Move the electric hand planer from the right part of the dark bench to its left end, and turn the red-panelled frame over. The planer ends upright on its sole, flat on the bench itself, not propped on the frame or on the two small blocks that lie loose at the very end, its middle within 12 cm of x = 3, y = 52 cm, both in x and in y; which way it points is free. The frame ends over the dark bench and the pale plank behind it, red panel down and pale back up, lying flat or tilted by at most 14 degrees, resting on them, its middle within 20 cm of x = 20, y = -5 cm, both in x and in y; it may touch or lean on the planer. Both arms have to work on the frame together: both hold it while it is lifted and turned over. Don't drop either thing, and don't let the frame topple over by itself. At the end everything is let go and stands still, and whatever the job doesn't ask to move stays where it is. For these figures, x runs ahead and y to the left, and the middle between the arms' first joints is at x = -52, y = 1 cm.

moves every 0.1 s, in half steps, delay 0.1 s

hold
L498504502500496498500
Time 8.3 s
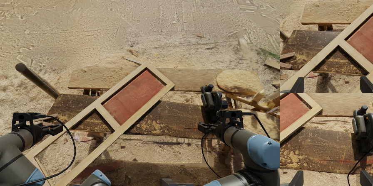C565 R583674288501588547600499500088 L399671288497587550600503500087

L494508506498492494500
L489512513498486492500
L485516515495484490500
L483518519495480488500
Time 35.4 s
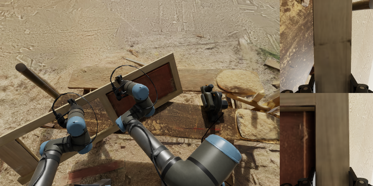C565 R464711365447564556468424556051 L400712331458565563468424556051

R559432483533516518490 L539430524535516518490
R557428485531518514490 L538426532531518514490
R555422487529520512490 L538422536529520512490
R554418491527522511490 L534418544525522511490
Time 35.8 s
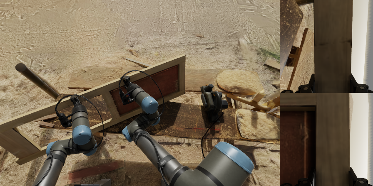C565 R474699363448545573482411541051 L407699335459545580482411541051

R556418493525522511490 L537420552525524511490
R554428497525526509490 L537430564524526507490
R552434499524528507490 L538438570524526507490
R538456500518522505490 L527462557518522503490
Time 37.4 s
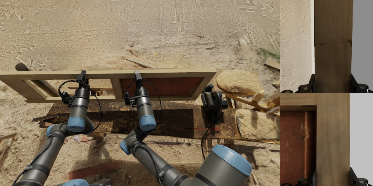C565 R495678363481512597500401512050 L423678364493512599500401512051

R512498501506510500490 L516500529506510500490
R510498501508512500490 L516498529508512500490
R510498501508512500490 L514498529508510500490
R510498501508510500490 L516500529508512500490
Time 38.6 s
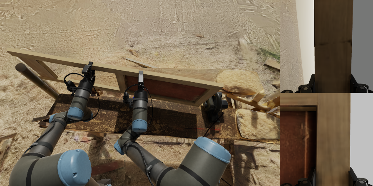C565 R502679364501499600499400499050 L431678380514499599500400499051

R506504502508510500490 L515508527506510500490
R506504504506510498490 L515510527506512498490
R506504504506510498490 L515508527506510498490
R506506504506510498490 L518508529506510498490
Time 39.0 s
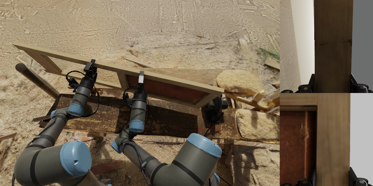C565 R504680364508495600498400495050 L434678385520494598498400495051

R506506504506510500490 L517508527506510500490
R506508504506508500490 L517510527506510500490
R506508504506508498490 L517512525506510498490
R506508504506508498490 L517512525506510498490
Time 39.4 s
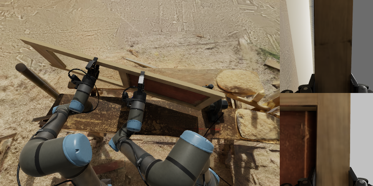C565 R505681365514491599497400491050 L437680390526490596497400491051

R506508504506510498490 L519514525506510498490
R508510504506508498490 L519512525506508498490
R508510504506508498490 L519512525506508498490
R506510506506508498490 L519514525506508498490
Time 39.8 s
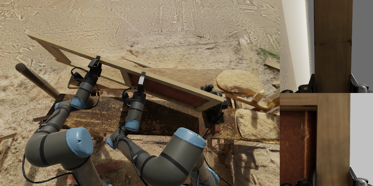C565 R507683365520487597495401488050 L440682395532486594495401487051

R506512506506508498490 L519514523506510498490
R508512506506508498490 L519516523506508498490
R508512504506508498490 L521516523506510498490
R508512506506508498490 L521516523506508498490
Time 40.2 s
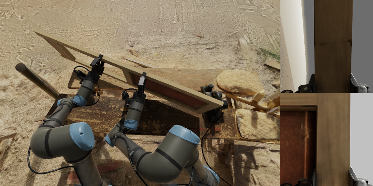C565 R508685366525483595492401485050 L443684399537482591493402484051

R508512506506508498490 L519516523504508498490
R508514506508508498490 L519518521506508496490
R506516504508508496490 L519520521506508496490
R506518502508508496490 L519520519508508496490
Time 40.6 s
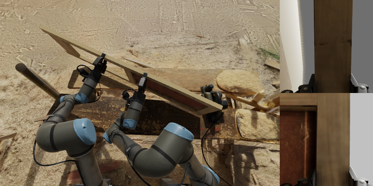C565 R510688367529479593490402481050 L447686403541478589490402481051

R506516502506506496490 L519520517506508496490
R506516502506506496490 L517518515508508496490
R506514504506506496490 L515518515506506496490
R504512504506506496490 L513514513506504498490
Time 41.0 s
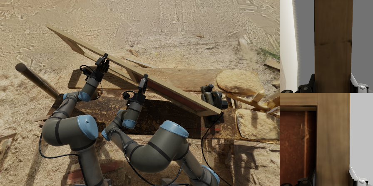C565 R511691367533474591486403478050 L450689406545473585486404477051

R502506502 L509510510
R500508498506502498490 L506512504504502498490
R498510496508502496490 L504514502506504496490
R498514496508504496490 L504518502508504494490
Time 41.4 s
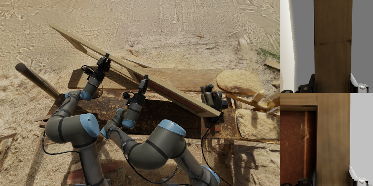C565 R512693367535471589484405475050 L452691408546470584484405474051

R498514496506504496490 L506514502508504496490
R498512496506502496490 L506512502506502496490
R498510496506502496490 L504508502
R498510496 L502508498504502498490
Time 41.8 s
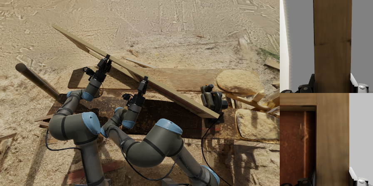C565 R512695366536466587481406471050 L452694408547465581481406471051

R496508496504502498490 L500506496504502498490
R496508494 L498506494506502498490
R494508494504500498490 L498504496
R496508494 L498504496504500498490
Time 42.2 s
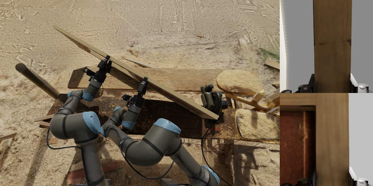C565 R512696366536463586480407469050 L452695408547463580479407469051

R496508494502500496490 L498504496
R496508496 L498504496
R496508496 L498502496502500498490
R496508496502500498490 L498502496
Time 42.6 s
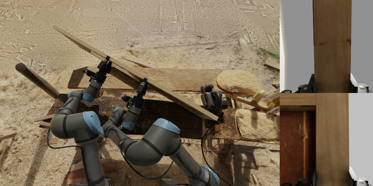C565 R511696365536462585478408468050 L452696407547462579478408468051

R496508496 L498502496504500498490
R496508496 L498502496
R496508498 L498502496
R496506496500500498490 L496502496
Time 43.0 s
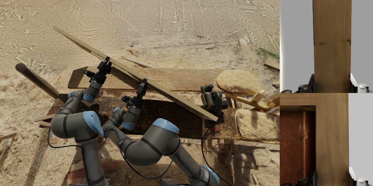C565 R511697364535460585478408466050 L452696407547460579477408467051

R496508496 L496502496502500498490
R496508496502500498490 L496502496
R496508498 L496502496
R496508498 L498502496502498500490
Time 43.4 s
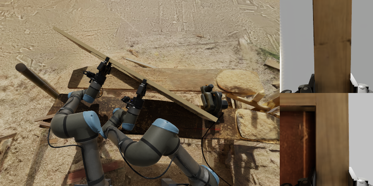C565 R510697363535459584477409465050 L451696406547459578477409466051

R496508498 L498502498
R498506500
R498506500
R498506500
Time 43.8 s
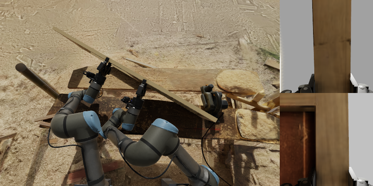C565 R510697363535459584477409465050 L451697406546458578477409465051

R498506500
R498506500
R498506500
R500506500
R500504500500500498516
R500502498500500498516 L500500502
R502502498490498505524
R502502500483498511520
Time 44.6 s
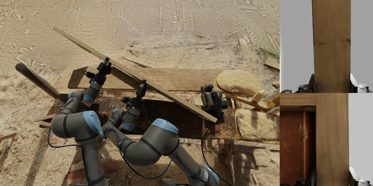C565 R510698363535459584477409466060 L451697406546458578477409465051

R504498498471496520508
R506498496467496522500
R510498491461494524500
R512498491463494526500
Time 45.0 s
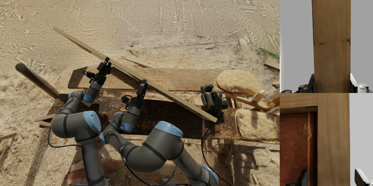C565 R511698363536480591488402483074 L451697406546458578477409465051

R514494491467494524500
R512496493477496519500
R514498491475496519500
R516500491471494522500
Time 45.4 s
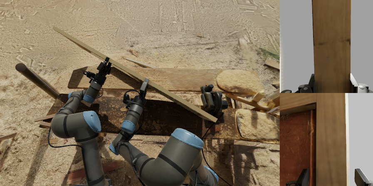C565 R513698361534503594501400503074 L451697406546458578477409465051

R523496487463494526500
R523496489463494528500
R523498487463496528500
R523498487465494528500
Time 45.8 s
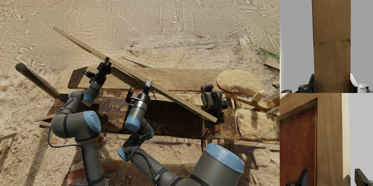C565 R516698359528529592516404525074 L451697406546458578477409465051

R523498485465494528500
R521496487466494530500
R521496487466496530500
R519496487465496528500
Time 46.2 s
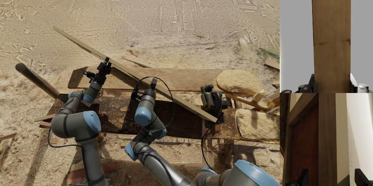C565 R520699357518553583531417546074 L451697406546458578477409465051

R517496487465496528500
R513498487466496530491
R511498489466496530491
R507498490466496530481
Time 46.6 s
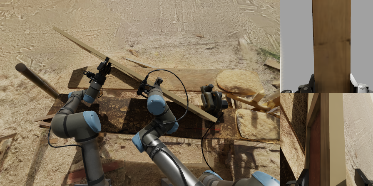C565 R523699354504572569543436564070 L451697406546458578477409465051

R506496492466498530490
R504498494473498523480
R502500498481498517489
R500500500490498509479
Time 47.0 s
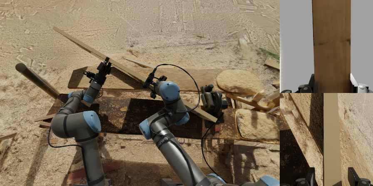C565 R524698353490584553551458575051 L451697406546458578477409465051

R500500500494500504488
R500500500498500502460
R500500500500500500465
R500500502500500500466
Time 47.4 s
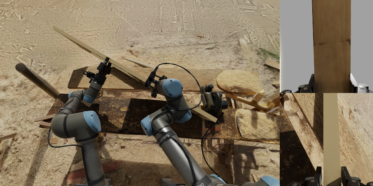C565 R524698353487585550551462577029 L451697406546458578477409465051

R500500502500500500476
R500500500500500500475
R500500500500500500475
hold
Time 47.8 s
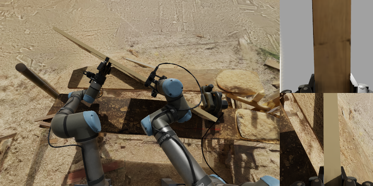C565 R524698353487585551551462577025 L451697406546458578477409465051

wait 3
L502500498500500500515
L502500498500500500515
L502500498500500500515
L502500500500500500512
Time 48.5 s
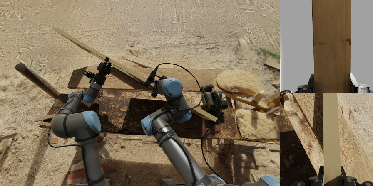C565 R524698353487585551551462577025 L451697406546458578477409465059

hold
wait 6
L500500500492500504509
L500502500483500511509
L502500498471500520509
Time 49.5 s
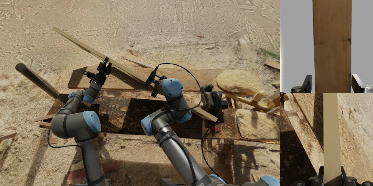C565 R524698353487585551551462577025 L451697406547461580478408468069

L504500496467500524500
L508498494463500524500
L510498491463500524500
L511498489463500524500
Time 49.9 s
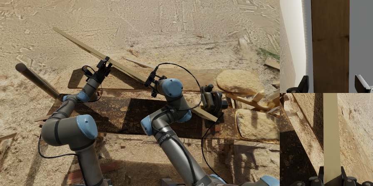C565 R524698353487585551551462577025 L452697405550486585492401489074

L513498487463500526500
L515500487463500526500
L515500487463500526500
L515500487465500524500
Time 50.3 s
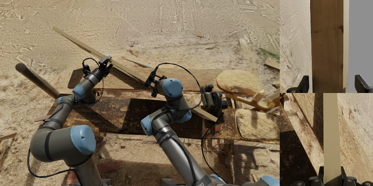C565 R524698353487585551551462577025 L455698403550515585508401513074

L515500485467500524500
L509500489477498517500
L509500489479500515500
L510498491479500513500
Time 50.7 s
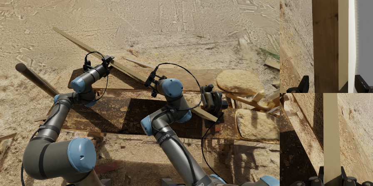C565 R524698353487585551551462577025 L457698401546538580521408532074

L511496489477500517500
L510498491479498515500
L508498494481500515500
L508496494481500513500
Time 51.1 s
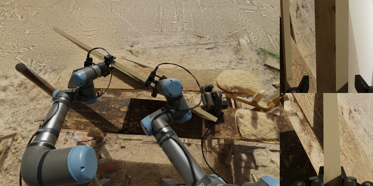C565 R524698353487585551551462577025 L459699399541554574530416545074

L506496494485500513500
L506496494485500511500
L506498496485500511500
L506496496484500509500
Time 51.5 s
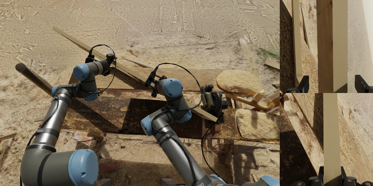C565 R524698353487585551551462577025 L460699398537565567536424554074

L506498496488500509500
L504498496488500509500
L504498498492500506500
L502498498488500509490
